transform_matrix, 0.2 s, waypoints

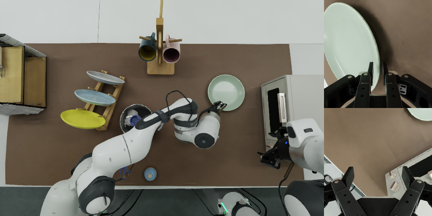R 380 -393 270, 0 -1 -100, 82 -57 0, 83. L 559 -290 27, 47 -39 -79, -60 51 -61, 19. Camera 453 -2 879, 11 0 -99, -1 -100 0
right matrix: 0.571 0.821 0.000 0.380 0.821 -0.571 -0.009 -0.393 -0.007 0.005 -1.000 0.270; gripper: 0.083
left matrix: -0.643 -0.602 0.474 0.559 -0.766 0.510 -0.391 -0.290 -0.007 -0.614 -0.789 0.027; gripper: 0.019

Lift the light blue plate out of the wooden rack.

right gripper: 0.082
left matrix: -0.644 -0.603 0.472 0.557 -0.765 0.506 -0.398 -0.291 0.001 -0.617 -0.787 0.031; gripper: 0.018
